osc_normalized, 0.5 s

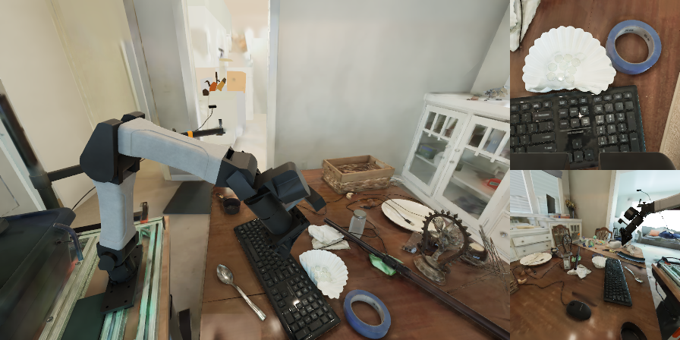R 403 -176 200, 54 -6 -84, -2 -100 5, 0. Camera 230 -485 609, 28 84 -45, 95 -32 -1

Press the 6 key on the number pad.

[0.079, -0.224, -0.318, -0.013, 0.121, -0.004, 1.00]
